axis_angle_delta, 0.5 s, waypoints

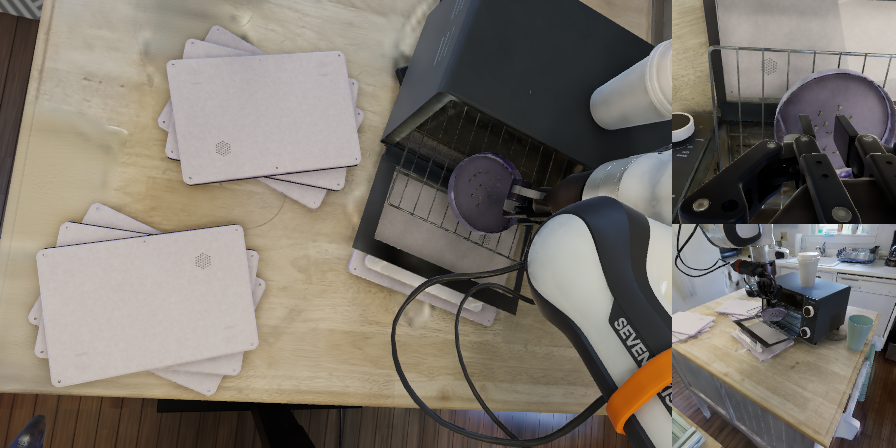R 512 -206 160, 5 -4 -100, 36 93 -2, 22. Camera 454 202 735, 7 -26 -96, -3 -97 26

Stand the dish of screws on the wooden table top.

position: -1.4 -1.4 -2.0; rotation: 0.08 0.04 -1.00 37.7; gripper: 2.3
